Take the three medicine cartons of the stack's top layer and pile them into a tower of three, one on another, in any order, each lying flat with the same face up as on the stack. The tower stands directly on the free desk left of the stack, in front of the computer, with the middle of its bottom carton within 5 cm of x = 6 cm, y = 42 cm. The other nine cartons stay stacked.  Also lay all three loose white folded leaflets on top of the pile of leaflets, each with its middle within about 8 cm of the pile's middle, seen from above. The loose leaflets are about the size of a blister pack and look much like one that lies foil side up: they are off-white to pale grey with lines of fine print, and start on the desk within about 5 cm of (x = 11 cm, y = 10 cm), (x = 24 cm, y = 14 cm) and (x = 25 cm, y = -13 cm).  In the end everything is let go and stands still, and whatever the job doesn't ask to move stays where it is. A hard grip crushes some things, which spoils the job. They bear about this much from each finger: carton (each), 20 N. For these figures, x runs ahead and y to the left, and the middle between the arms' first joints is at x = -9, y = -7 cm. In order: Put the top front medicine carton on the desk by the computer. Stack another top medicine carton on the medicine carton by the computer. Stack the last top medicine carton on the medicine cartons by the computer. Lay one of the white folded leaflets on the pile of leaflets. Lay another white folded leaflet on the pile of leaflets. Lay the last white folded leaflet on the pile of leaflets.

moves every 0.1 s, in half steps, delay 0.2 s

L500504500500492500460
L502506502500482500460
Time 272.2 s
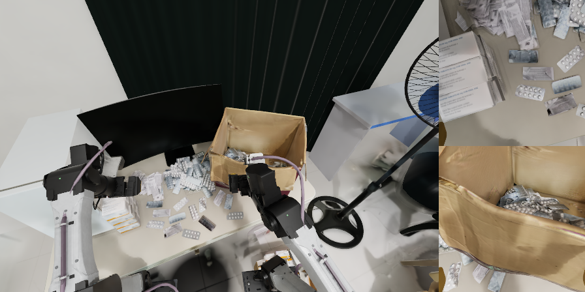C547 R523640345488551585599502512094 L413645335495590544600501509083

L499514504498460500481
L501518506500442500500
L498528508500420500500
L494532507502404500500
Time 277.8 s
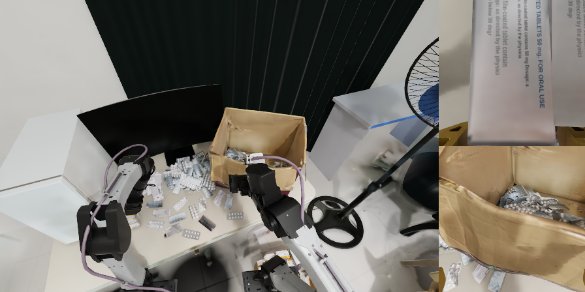C547 R523640345488551585599502512094 L403683335448582477461501592054

hold
hold
hold
hold
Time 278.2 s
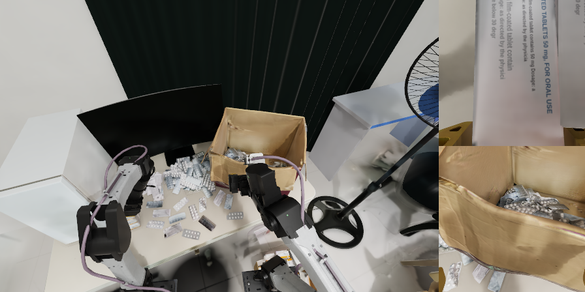C547 R523640345488551585599502512094 L403684334448582477462502592054

L500500502502500500495
L500500500500500500495
L500500500500500500495
L500500500500500500495
L500500500500500500495
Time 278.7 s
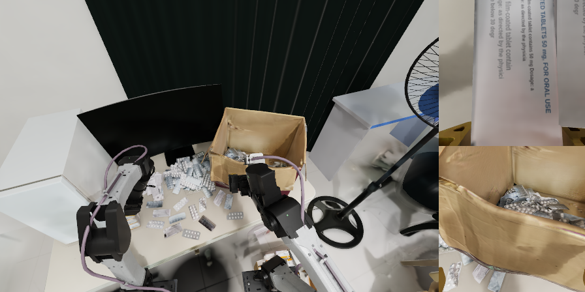C547 R523640345488551585599502512094 L403684335448582477462502592046

L500500500500500500495
L500500500500500500495
L500500500500500500495
hold
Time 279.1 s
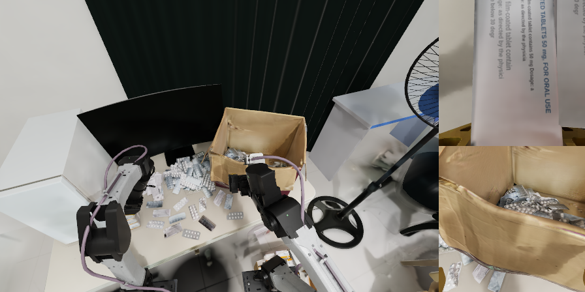C547 R523640345488551585599502512094 L403684335448582477462502592039

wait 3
L504484501500502500500
L510468500500504500500
L524440475500524500500
L538416457506544501500
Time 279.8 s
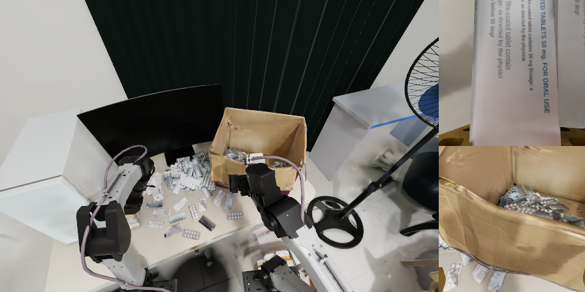C547 R523640345488551585599502512094 L403682333448582475463504593038

L543410417506568501500
L535424385500584502500
L492482379493578503500
L454534390490570506500
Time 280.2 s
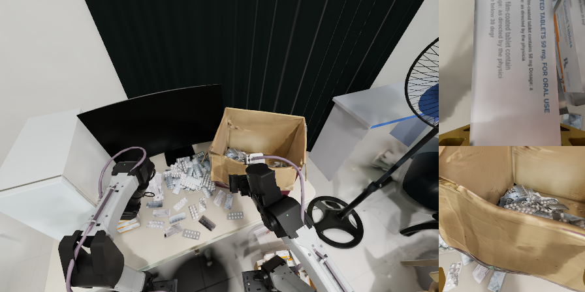C547 R523640345488551585599502512094 L409669317445584500493496600038

L422582415482552506500
L411604429476540507500
L414612444473534502500
L424614453472534496500
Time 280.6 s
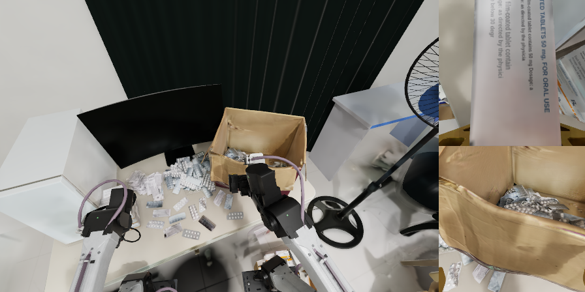C547 R523640345488551585599502512094 L394680302441580513508490599038

L436606466475534493500
L444600477479532491500
L452590485486528491500
L457586491488524487500
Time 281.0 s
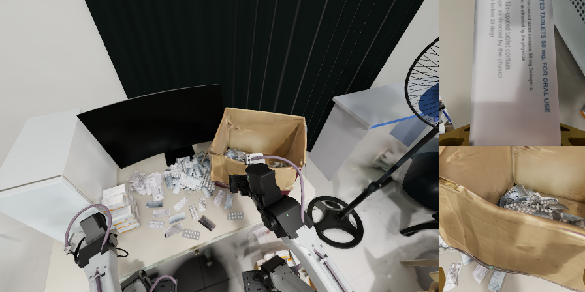C547 R523640345488551585599502512094 L380696295440579510512497599038

L472580496492520488500
L483576502494518489500
L499566506498514489500
L505556507500512492500
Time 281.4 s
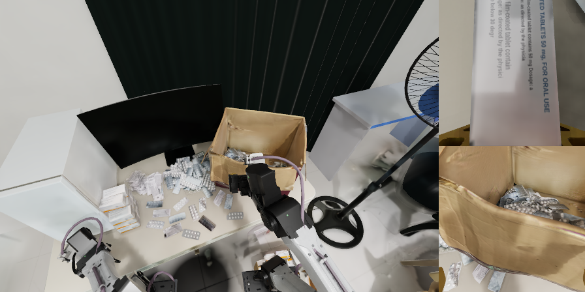C547 R523640345488551585599502512094 L373708292442581509517501599038

L508542508499508494500
L507534508499506494500
L504520509501504494500
L504512509501504494500
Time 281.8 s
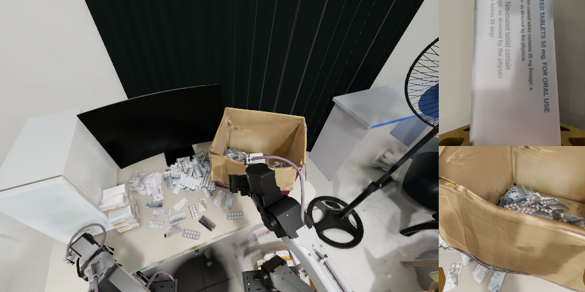C547 R523640345488551585599502512094 L373715292444582510520502598038

L504508509503504495500
L504508509503504497500
L504508509503504497500
L504508509503504497500
L502506509
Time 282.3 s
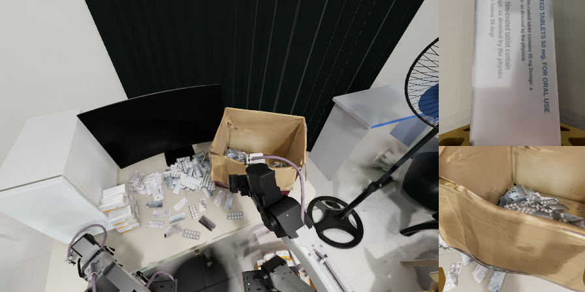C547 R523640345488551585599502512094 L374715292444582510520502598038

L503504507
L501502504
hold
hold
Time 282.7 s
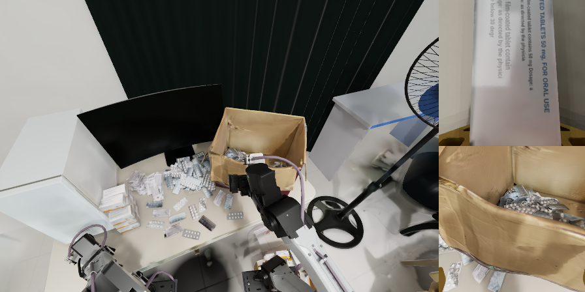C547 R523640345488551585599502512094 L374716293445583511521501598038

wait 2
L500500500498500500515
L500500500498500500515
L513494497500500500508
L526486493
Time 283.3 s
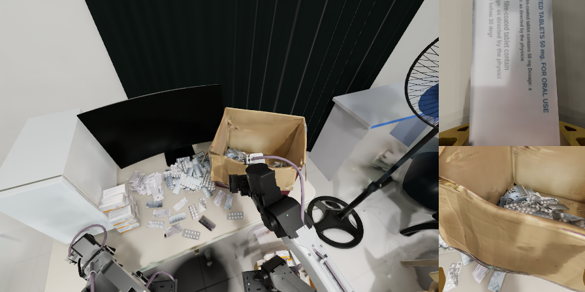C547 R523640345488551585599502512094 L374716293445583511521501598052

L550462505500500500500
L566442516500498500500
L570410538503492503500
L559376558510486508500
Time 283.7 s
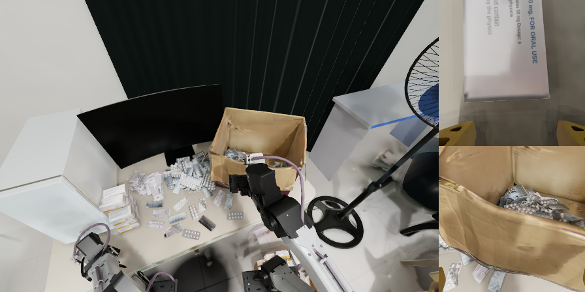C547 R523640345488551585599502512094 L387714293454588509529505596053

L556360572516482512500
L560362574518478512500
L563366579519478514500
L566376584520480513500
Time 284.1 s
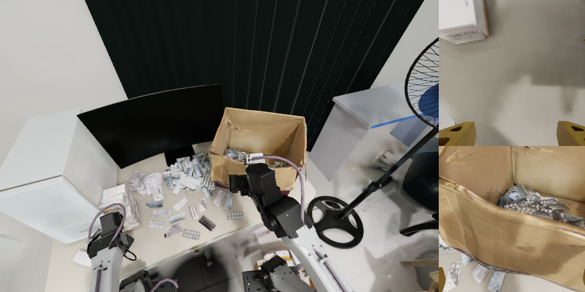C547 R523640345488551585599502512094 L402695303455589510536508593053

L551392605524482520500
L536406625529488527500
L503432638523466526500
L477448642518446520500
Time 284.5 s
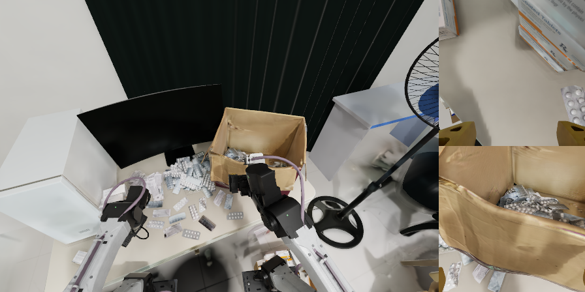C547 R523640345488551585599502512094 L413682321450586513535506594053

L460464639513430515500
L453472629514424511500
L453474613517426508500
L457478601519430506500
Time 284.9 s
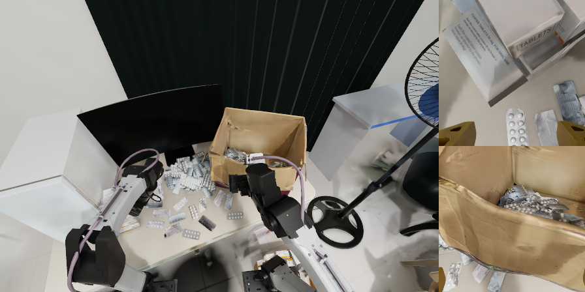C547 R523640345488551585599502512094 L409679344444583494505510599053

L461482573519442506500
L463488557517452506500
L467492528513468505500
L469496512511480505500
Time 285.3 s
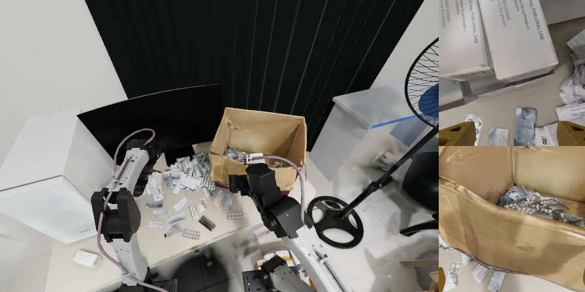C547 R523640345488551585599502512094 L404678356446582482478507597053

L479494502509488504500
L485492501507492504500
L492492500505494503500
L492492498503494503500
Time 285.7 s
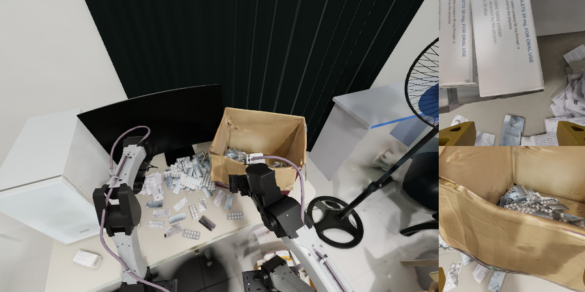C547 R523640345488551585599502512094 L402678356447583482474505596053

L492492498505494503500
L492492500505494503500
L492492498503496503500
L494492499
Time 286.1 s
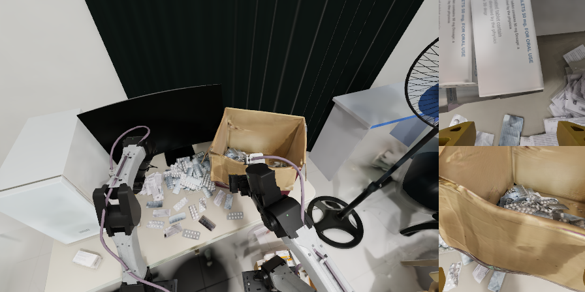C547 R523640345488551585599502512094 L401678356447583481473504596053

L496492501
L498492502
L498492502
L497492503
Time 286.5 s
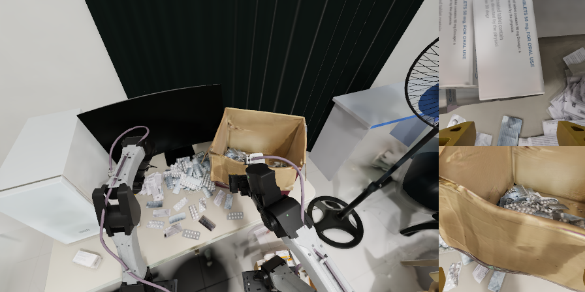C547 R523640345488551585599502512094 L401678356447583481471504596053

L497492503
L497492503
L498494502
L500496502
hold
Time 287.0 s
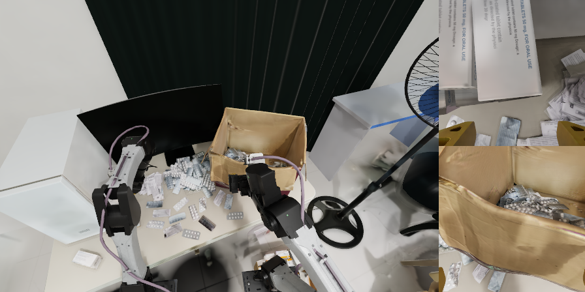C547 R523640345488551585599502512094 L401678356446582482471503596053

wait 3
L497512495500494500500
L492522492500488500500
L483534486500484500500
L476544478496484499500
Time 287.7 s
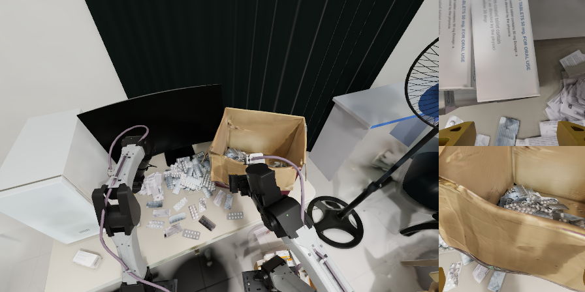C547 R523640345488551585599502512094 L399678357446583482469500595053

L479540475492490498500
L485530476492494498500
L494520482494498499500
L500514484494500499500
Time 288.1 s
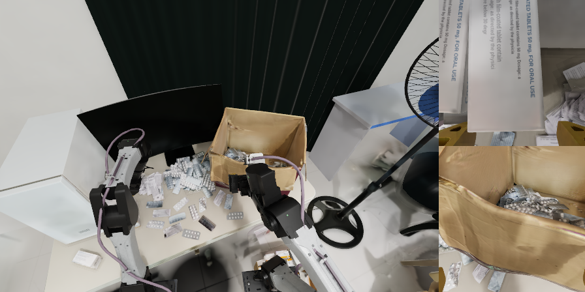C547 R523640345488551585599502512094 L396682355447582479464500593053

L501510486
L501508486
L503510486494500499500
L501508486494500499500
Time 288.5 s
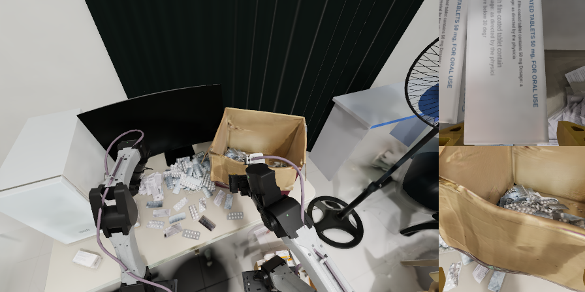C547 R523640345488551585599502512094 L395682355447582479463500593053

L502506490
L501504494
L501502496
hold
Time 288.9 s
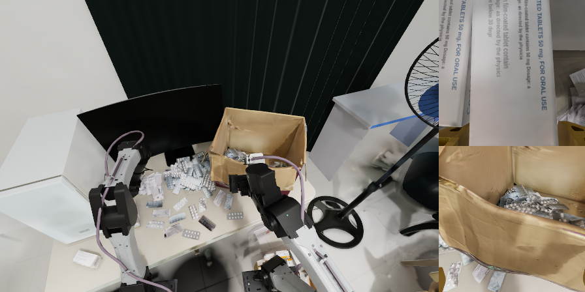C547 R523640345488551585599502512094 L395683354448582478463502593053

hold
hold
L500502500500500500495
L500502500500500500495
L500500500500500500495
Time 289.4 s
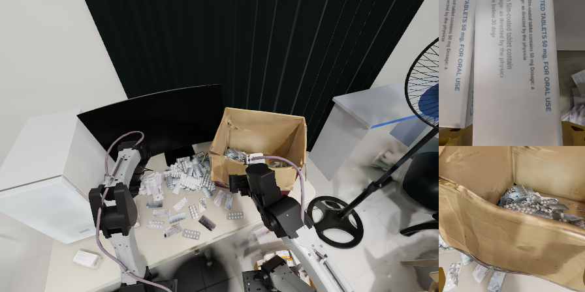C547 R523640345488551585599502512094 L396683353448582478463502593050

L500500500500500500495
L500500500500500500495
L500500500500500500495
L500500500500500500495
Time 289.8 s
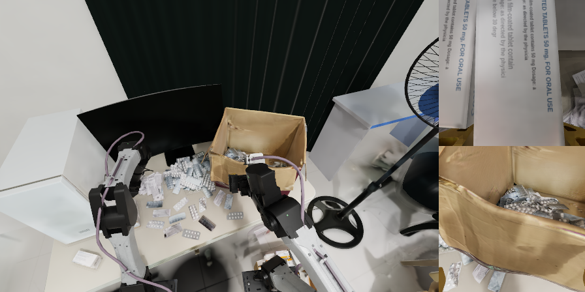C547 R523640345488551585599502512094 L396683353448582477463502593043

L500500500500500500495
hold
hold
hold
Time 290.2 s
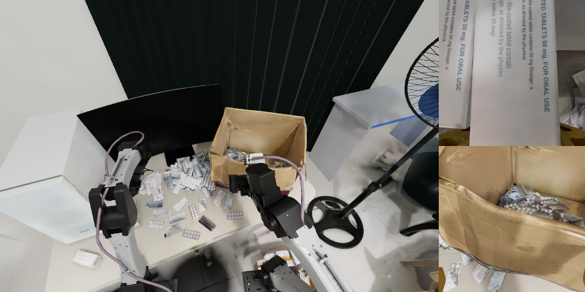C547 R523640345488551585599502512094 L396683353448582477463502593040

L505484503500502500507
L509468504500506500500
L519438514502528500500
L525412528504550499500
L535390526504574501500
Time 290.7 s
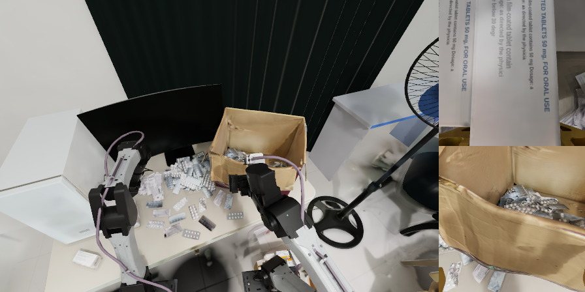C547 R523640345488551585599502512094 L396680353447582479468503595040

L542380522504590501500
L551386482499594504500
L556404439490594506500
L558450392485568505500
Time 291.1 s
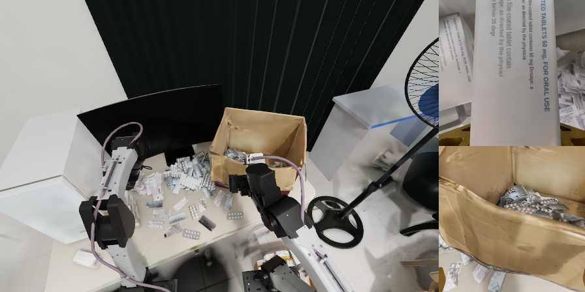C547 R523640345488551585599502512094 L401663354445583505502496600040

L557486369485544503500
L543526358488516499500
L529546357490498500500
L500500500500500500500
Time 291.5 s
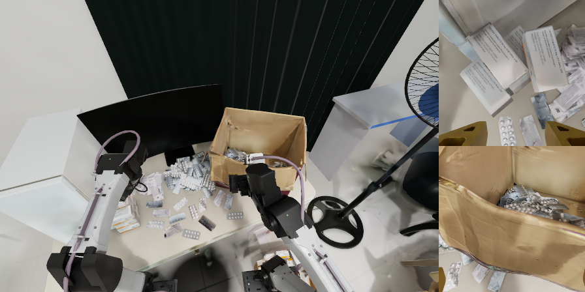C547 R523640345488551585599502512094 L409656332446582517530499596037

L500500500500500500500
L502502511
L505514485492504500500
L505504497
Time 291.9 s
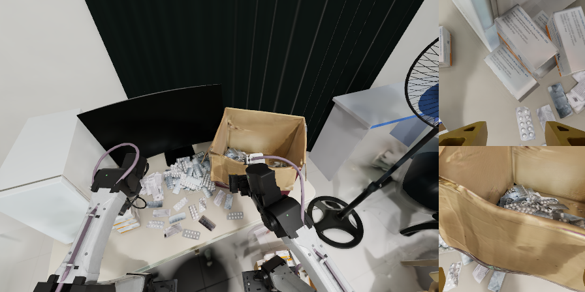C547 R523640345488551585599502512094 L409657325446582517529499596037

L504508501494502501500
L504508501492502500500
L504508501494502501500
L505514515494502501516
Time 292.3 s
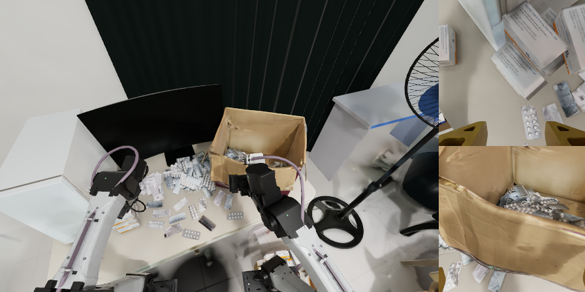C547 R523640345488551585599502512094 L409657325446582517529499596037

L507520526494502501516
L511536552494500499508
L516546577
L520558595497496497500
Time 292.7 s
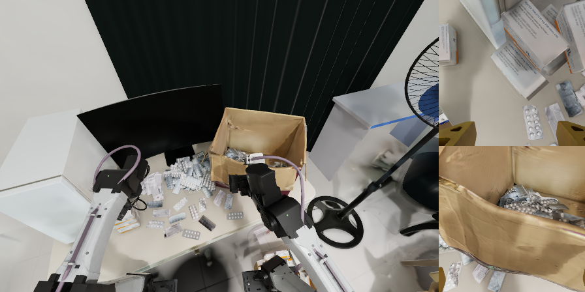C547 R523640345488551585599502512094 L410659328446583515529502596053

L523562599497494497500
L518554596502486498500
L513542591509480498500
L496526573511476498500
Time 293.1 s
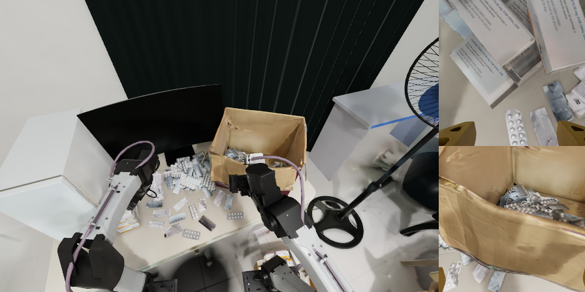C547 R523640345488551585599502512094 L412673343445583507526509596053

L485518560512476501500
L479506540512482501500
L476500527512488501500
L481492520510492500500
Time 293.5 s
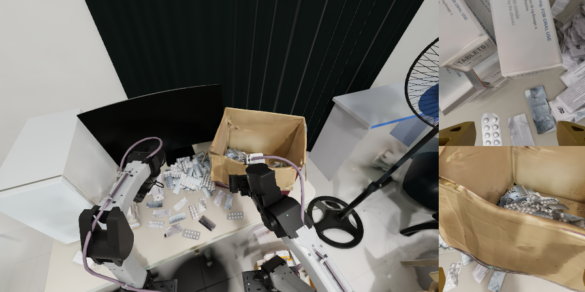C547 R523640345488551585599502512094 L412678350445583503519509598053

L488492516508494502500
L493492515506496501500
L493492515506496501500
L495492515506496501500
